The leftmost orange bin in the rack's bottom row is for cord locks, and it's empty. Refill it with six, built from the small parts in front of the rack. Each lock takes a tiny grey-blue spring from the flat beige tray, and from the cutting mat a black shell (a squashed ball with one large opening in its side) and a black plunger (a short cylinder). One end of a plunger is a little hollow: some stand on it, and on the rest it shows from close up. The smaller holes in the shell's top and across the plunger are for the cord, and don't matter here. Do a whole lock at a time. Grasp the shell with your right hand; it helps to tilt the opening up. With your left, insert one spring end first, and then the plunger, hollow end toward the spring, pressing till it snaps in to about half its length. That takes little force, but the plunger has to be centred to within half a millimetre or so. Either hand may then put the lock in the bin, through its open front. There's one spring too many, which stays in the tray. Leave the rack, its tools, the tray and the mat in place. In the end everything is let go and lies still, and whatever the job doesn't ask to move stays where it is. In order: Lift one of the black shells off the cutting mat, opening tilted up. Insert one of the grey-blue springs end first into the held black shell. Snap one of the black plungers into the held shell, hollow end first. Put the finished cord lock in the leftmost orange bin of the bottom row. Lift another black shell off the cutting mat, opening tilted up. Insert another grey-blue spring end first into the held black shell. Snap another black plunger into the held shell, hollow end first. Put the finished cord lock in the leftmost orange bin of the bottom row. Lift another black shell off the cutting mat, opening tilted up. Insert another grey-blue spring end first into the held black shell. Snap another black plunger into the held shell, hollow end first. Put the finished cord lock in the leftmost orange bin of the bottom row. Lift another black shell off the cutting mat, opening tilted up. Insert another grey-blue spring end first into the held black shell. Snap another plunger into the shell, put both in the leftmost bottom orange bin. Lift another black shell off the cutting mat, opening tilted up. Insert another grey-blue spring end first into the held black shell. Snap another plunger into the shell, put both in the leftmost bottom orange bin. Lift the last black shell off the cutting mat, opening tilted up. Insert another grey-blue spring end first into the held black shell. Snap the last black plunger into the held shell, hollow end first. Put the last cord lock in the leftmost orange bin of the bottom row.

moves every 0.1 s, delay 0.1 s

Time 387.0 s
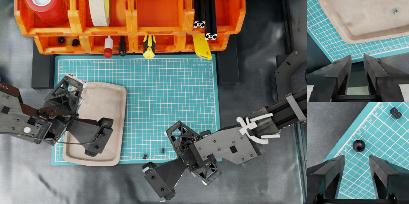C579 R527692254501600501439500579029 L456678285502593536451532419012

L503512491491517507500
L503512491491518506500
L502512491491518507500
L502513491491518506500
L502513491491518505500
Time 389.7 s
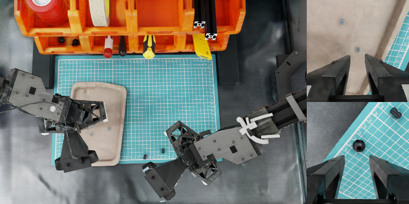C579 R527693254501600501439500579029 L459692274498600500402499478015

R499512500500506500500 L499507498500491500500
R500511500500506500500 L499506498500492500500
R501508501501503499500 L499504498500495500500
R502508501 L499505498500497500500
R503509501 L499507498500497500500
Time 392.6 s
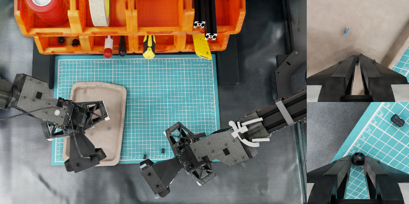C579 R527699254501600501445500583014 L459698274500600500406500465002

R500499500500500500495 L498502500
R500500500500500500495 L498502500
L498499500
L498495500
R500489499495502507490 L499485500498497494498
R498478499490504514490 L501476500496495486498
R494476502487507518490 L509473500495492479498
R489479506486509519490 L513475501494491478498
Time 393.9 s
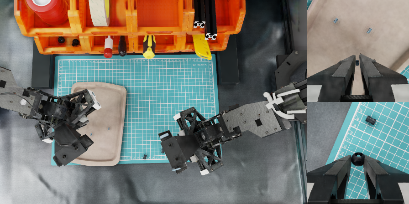C579 R524692257467593482458503591014 L463690273532595493418523447002

R484489516491513521490 L523485505491489480498
R484489516492512521490 L524484502491490480498
R484490517492511521490 L524484502490489481498
R483490519493513521490 L525483499490491481498
R483489519493514522490 L525484497489492480498
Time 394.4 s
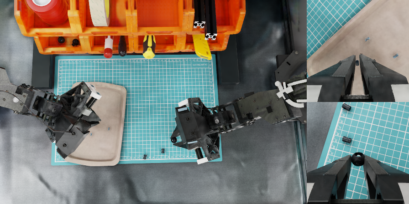C579 R518690262439576478472506596014 L472686274557581489438534429002

R484492521495513521490 L525486497489491481498
R485495521497512521490 L526486497487489481498
R486496521498512521490 L525486497486490482498
R486495521499512521490 L524486496486492483498
R487495520501512521490 L523486500487493483498
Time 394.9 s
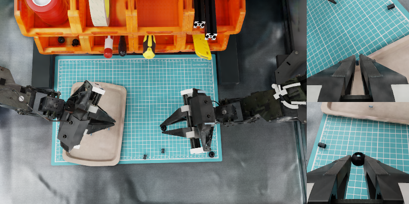C579 R511685269414550486488507599014 L482681272578561485457534416002

R488495518502511521490 L523486505487493483498
R490495516503510521490 L522486511487492483498
R490495516504510521490 L522486518487491483498
R488494515505510522490 L522486520487491483498
R488493513505509521490 L521485520487491483498
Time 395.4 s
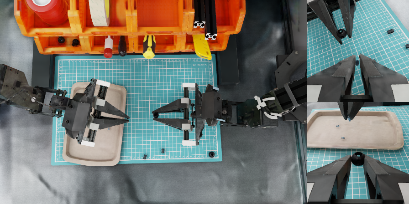C579 R505683278402517504505502600014 L492678275592536486477522405002

R492495508504506515490 L517485514491494487498
R496497504502503507490 L517486509492496487498
R498499501 L518488508492497487498
L519488508492497487498
L514489506495498491498
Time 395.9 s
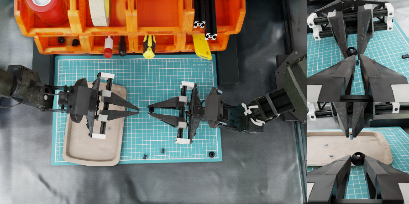C579 R503681281401502511511499599014 L498676279598519489487510401002

L512490504496499492498
L512490502495500491498
L513491502495499490498
L513491503495499490498
L513491503495499491498
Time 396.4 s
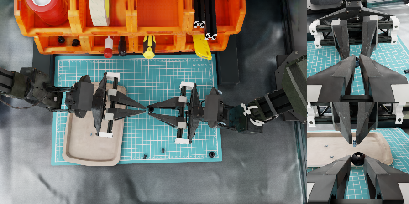C579 R503681281401501511511499599014 L502676279599509490489503401002

L510491502496500492498
L507491502498500494498
L505491503499500496498
L505490503499499496498
L505490503500499496498
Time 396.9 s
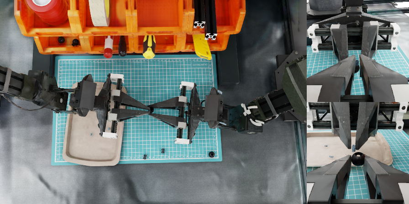C579 R503681281401501511511499599014 L504676279599504489489500401002

L504491503500499497498
L503493503
L502494502
L501495502
L501495500
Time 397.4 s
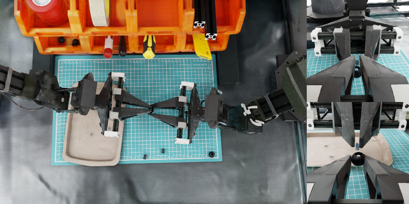C579 R503681281401501511511499599014 L505675280600502490490500400002

L501495499
L501495499
L500497499
hold
hold
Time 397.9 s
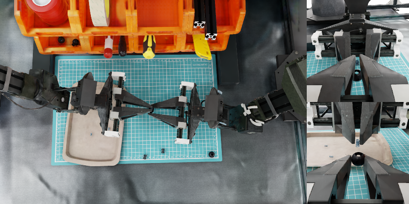C579 R503681281401501511511499599014 L505674280600501490490500400002

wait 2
L500503500
L500506500
L500506500
L500507499
L499510500
L499509500
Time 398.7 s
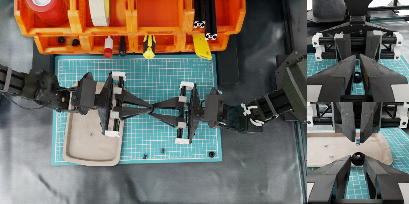C579 R503681281401501511511499599014 L505673280600500490490500400002

L500510500
L499512500
L499511500
L499509500
L499508500
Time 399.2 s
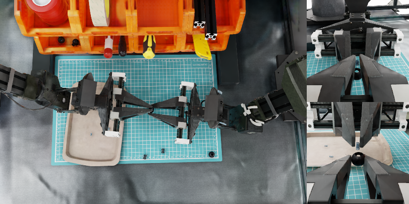C579 R503681281401501511511499599014 L505675280600500490490500400002

L499508500
L500508500
L499508500
L500505500
L500503500
hold
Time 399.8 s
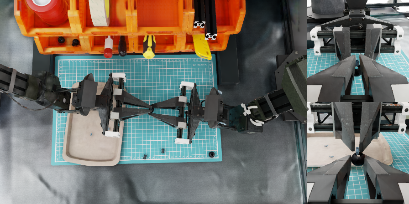C579 R503681281401501511511499599014 L505676280600501490490500400002

hold
hold
L500500501
L500500501
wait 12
L500500501500500500514
L500500501500500500508
L500500501
L500500499
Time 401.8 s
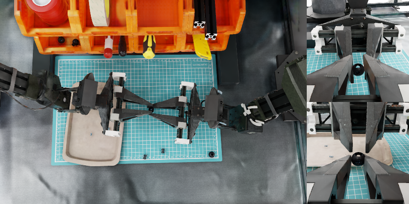C579 R503681281401501511511499599014 L505676281600501490490500400010

hold
L500500499
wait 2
L489496501504500504500
L478491502508500509500
R515500503 L481491498511502511500
R530500506499500501490 L491495495512503511500
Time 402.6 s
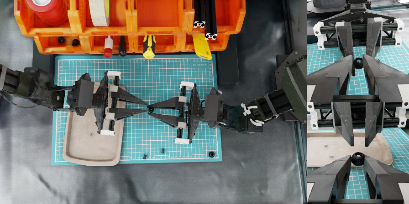C579 R503681281401501511511499599014 L501676281599508490490505401010

R536500506 L496501492511503510500
R538500506 L499503491512504510500
R541501507 L502502488512505511500
R539500507501500499490 L504500490511504509500
R525501505 L506500488512506510500
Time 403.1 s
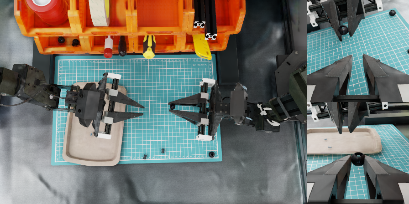C579 R517680283401499511511501599014 L500678279595528489483520404010

R512503504 L507500487514507511500
R506504503 L508500486515508513500
R505504503 L508500485515509513500
R504504503 L508500485515510513500
R504504502 L508499486514510513500
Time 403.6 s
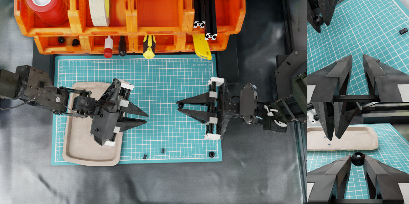C579 R521680283401499511511501599014 L502682274586550487466536413010

R503503502 L509499486514510513500
R502501502 L508499485513510513500
L508500485512511514500
L506503484509510514500
L505503490508506510500
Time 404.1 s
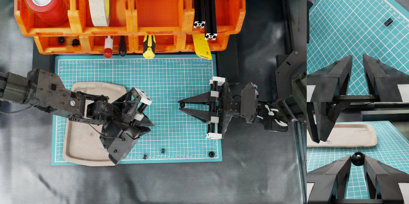C579 R522681284401500511511500599014 L505684269571569486444543429010

L506503491511509510500
L506504489514513512500
L507504487512513514505
L507504486511513515500
L507504485510514515500
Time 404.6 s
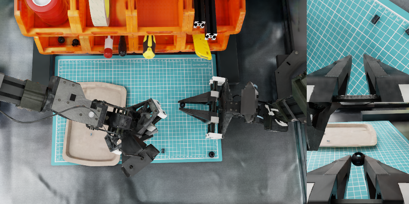C579 R522681284401500511511500599014 L507687266556582489428541445011

L506503486509514515500
L506502486509514515500
L506502485508514515500
L507501485508515515500
L507501485507515515500
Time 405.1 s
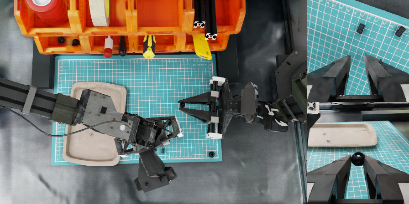C579 R522681284401500511511500599014 L510691261529595493408526471014

L506500487506514514500
L505499487505513512500
L504498489504511510500
L504496489503510508500
L503497490502509508500
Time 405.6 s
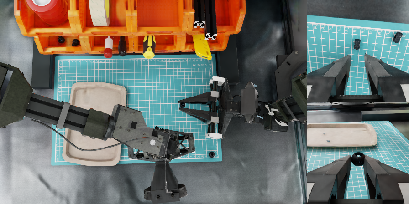C579 R522681284401500511511500599014 L512694257508600498401508492014

L503496490502510508500
L503495491502509507500
L502494493501505504500
L501491494
L501490495
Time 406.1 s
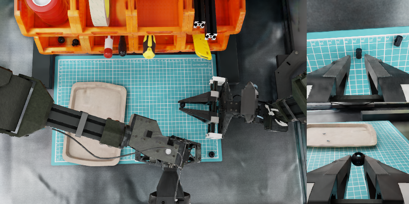C579 R522681284401500511511500599014 L513696255497600501400497502014

L501491496
L501492496
L500492496
L500493496
L501493498
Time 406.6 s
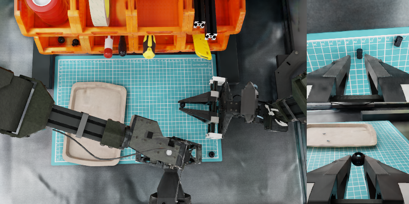C579 R522681284401500511511500599014 L513695254497600501400497503014

L501494498
L501494499
L500495499
L501495500
L501495500
L501495500
L501497500
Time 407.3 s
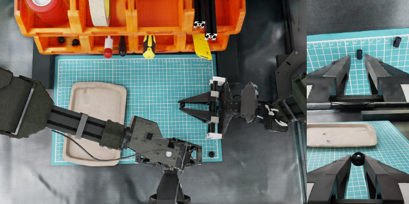C579 R522681284401500511511500599014 L513694254497600501400497503014

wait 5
L499504499
L498507499
L497509499
L495511499
L496511500
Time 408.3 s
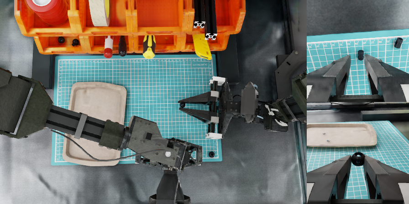C579 R522681284401500511511500599014 L513695253499600501400499504014

L497513500
L497512500
L496511501
L495510502
L495509501
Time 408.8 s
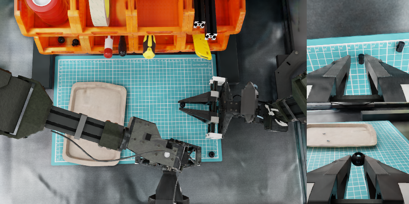C579 R522681284401500511511500599014 L514696253500600500400500504014

L496508501
L496508501
L497507500
L497506500
L498506501
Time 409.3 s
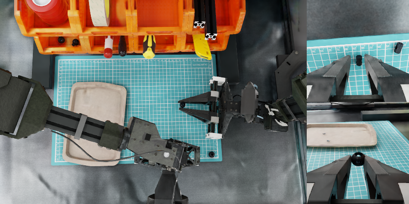C579 R522681284401500511511500599014 L513697253499600500400499504014

L499505501
L499504501
L500503500
L500503500
L499503500
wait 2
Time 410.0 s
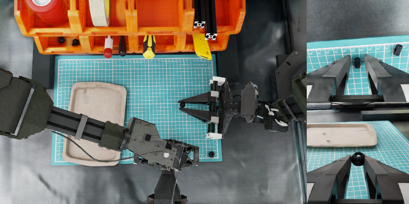C579 R522681284401500511511500599014 L512698253498600501400498504014

hold
hold
L500500499
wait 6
L500500500500500500485
L501500499500500499485
L500500500500500500495
L500500500500500500495
L500500500500500500495
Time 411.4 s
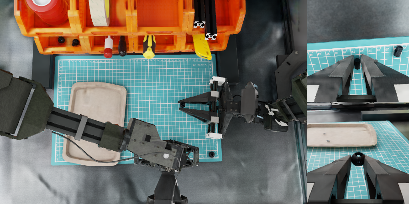C579 R522681284401500511511500599014 L512698253498600501400498503006

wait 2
L500488500498496494495
L501477500495491488495
L499474504494486485495
L499474506493484484495
L498478510493482485495
L498481513493482486495
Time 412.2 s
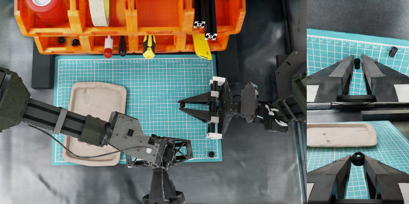C579 R522681284401500511511500599014 L511694253514599496402513485006

L499482516492481486495
L499483516491481486495
L498483515491482486495
L498484514490483486495
L498484512489483485495
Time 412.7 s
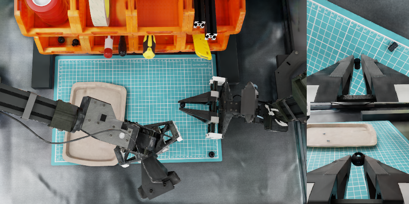C579 R522681284401500511511500599014 L509690257533594491414526456006

L498484511489484485495
L497483508488486484495
L496484505488487483495
L496483504487488482495
L496484502487490482495
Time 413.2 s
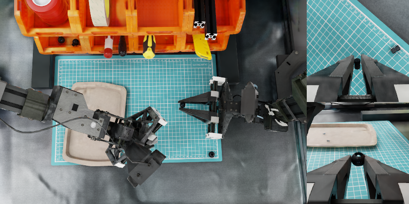C579 R522681284401500511511500599014 L507686260555582486434533432006

L495485500486491483495
L494485499486492483495
L494485501486492483495
L494485505485489484495
L493486514484488484495
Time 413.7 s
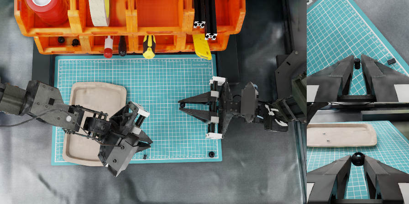C579 R522681284401500511511500599014 L504681260575562479452530417006

L492486521485490483495
R485500497 L493486528489491484495
R471501495500501499490 L494487533491491485495
R465500495 L494489530493492487495
R462496494499500500490 L493491528493492488495
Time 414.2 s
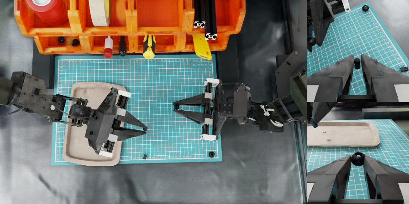C579 R517683283401503511511499599014 L501676268590540482472521406006

R464494494 L494492526494493489495
R467493495500500501490 L494493523495494490495
R472493496 L495497520496495492495
R480492496 L496501514498497496495
R488492498 L501504511494497494495
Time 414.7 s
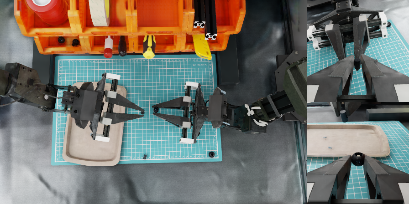C579 R505683281401505511511498599014 L500671277596524488483517403006

R493492498 L505505510491496491495
R494492498 L505505510491496491495
R495492499 L505505507493498492495
R495492499 L507505504494499493495
R495492499 L509503503494499493495
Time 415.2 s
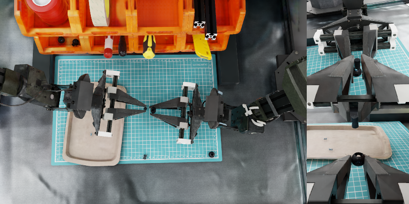C579 R504683281401505511511499599014 L502672280599511489489507401006

R496493499 L509503502494499493495
R498495499 L508503502494499493495
R499497500 L505503502496500496495
L503502502
L502502503
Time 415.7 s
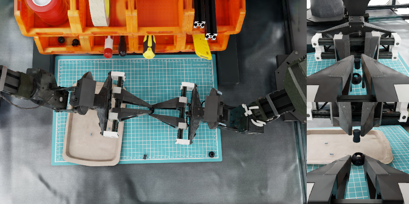C579 R503682281401503511511499599014 L505672279599501489489499401006

L501503504
L500503504
L500502504
L500502502
hold
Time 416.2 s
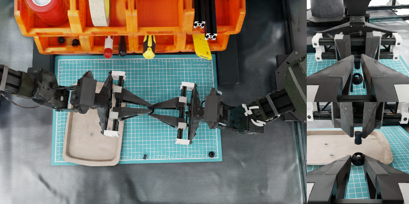C579 R503681281401503511511499599014 L505672280599501489489499401006

hold
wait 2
L501504501
L501507500
L501506500
L500505500
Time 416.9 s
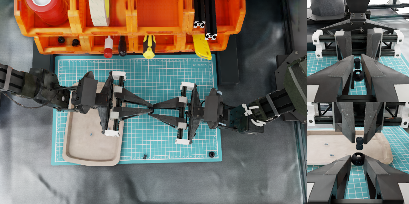C579 R503681281401503511511499599014 L505674280599501490490499401006

L500504499
L500504499
L500504500
L500503500
L499503499
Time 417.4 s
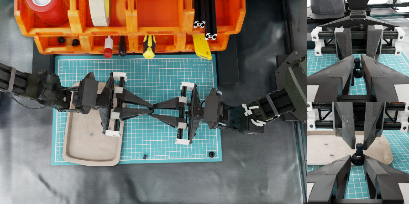C579 R503681281401503511511499599014 L505676280599501490490499401006

L499503499
L499503500
L498504499
L498503500
L498503500
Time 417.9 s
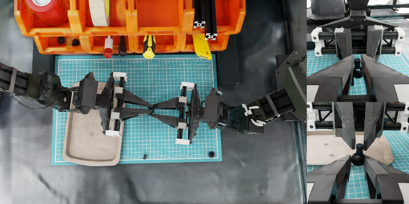C579 R503681281401503511511499599014 L505676280599500490490499401006

L498504499
L498504499
L498504500
L498505499
L498504499
L499504500
L499502499
L499502500
hold
L499502500
hold
L499502500
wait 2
L498502500
L498501500
L499499500
L499497499
L499497499
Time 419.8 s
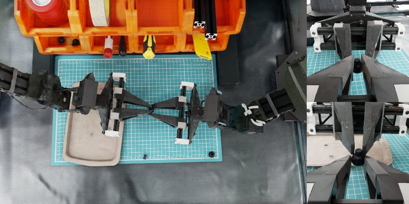C579 R503681281401503512512499599014 L505677280599501490490499401006

L499497499
L499497499
L499498499
L499498499
L499498499
L499498499
L499497499
L499497499
L499498499
L499498499
L499498499
L499498499
L499498499
R501502500500508499490 L499500499
R501501500500516499490 L499502499
R501501499500521499490 L500501498
R501502498499523499490 L500501497
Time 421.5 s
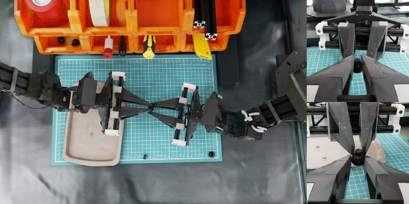C579 R503681282403503524524498597014 L505677281600500491491499400006

R501503498499523500490 L500502497
R501503499499523500490 L500502497
R501503498500523500490 L500502497
R502502499500524500490 L500501497
R502501498500524501490
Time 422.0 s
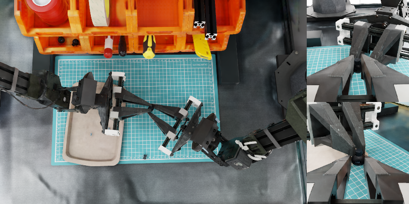C579 R503681282417504556556498583014 L505677281600500490490499400006

R502502499500524501490
R501502499500515501490
R501501498500507501490
hold
hold
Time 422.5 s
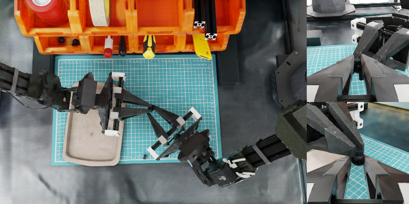C579 R503681282433504574574499567014 L505677281600500490490499400006

hold
hold
hold
hold
hold
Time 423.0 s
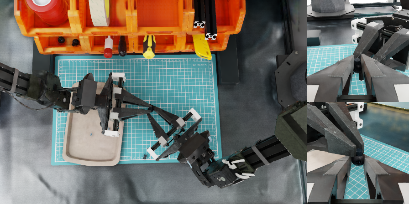C579 R503681282433503574574499567014 L505677280599501490490499401006

hold
R501500500500500500515
R501500500500500500515
R500500500500500500511
R498500500 L501497503
R498500501 L501498504
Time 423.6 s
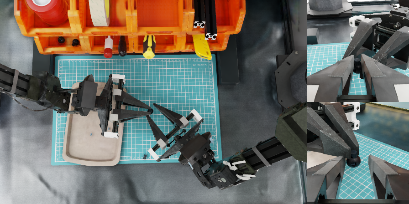C579 R504681281434503575575499566027 L504678279599502489489499401006

R498500501 L501498504
R498500500 L500498503
L500498503
L501497503
R505499495501494495500 L489491497496502505495
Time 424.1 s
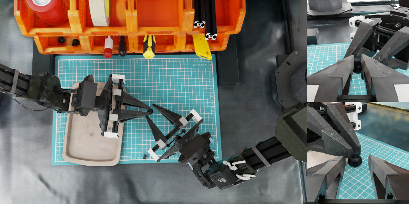C579 R504681281433503574574499567027 L504678279599501489489499401006

R511499487503487490500 L478485492491506510495
R516496482503483488500 L475479491487507513495
R518496479503482487500 L478480491487507514495
R514497481503482487500 L482482498488504515495
R512498485503482486500 L484484503489503516495
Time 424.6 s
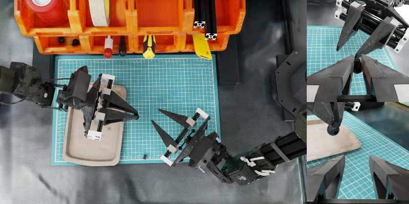C579 R507682277422510562561486578028 L496675276597516481483482403006

R510500490503483486500 L484484505490500518495
R510501491503483486500 L483484505492499519495
R510502492503483486500 L481483506495496519495
R510502493503483486500 L481483506498495519495
R510503494504483486500 L481482508501491517495
